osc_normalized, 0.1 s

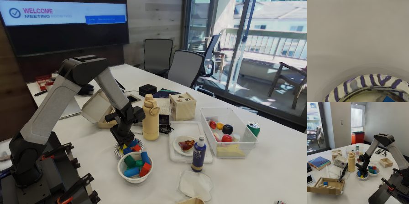R 369 73 39, 0 47 -88, 100 -1 -1, 27. Camera 55 -509 633, 58 67 -46, 75 -66 -1

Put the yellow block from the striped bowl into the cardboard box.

[0.028, 0.033, 0.119, 0.008, -0.010, -0.008, 0.40]
